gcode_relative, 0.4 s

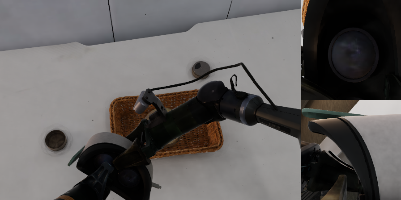R 258 67 224, -16 89 -43, 65 -24 -72, 96. L 199 119 203, 44 -45 -78, -44 65 -62, 15. Camera 8 62 926, 46 -10 -89, -21 -98 0

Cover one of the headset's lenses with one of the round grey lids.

T1 G91 G1 X23.8 Y-39.6 Z8.7 A-1.4 B-1.9 C-0.2 S97.4
T2 G91 G1 X-0.6 Y-0.7 Z-1.2 A0.0 B-0.1 C-0.2 S0.0
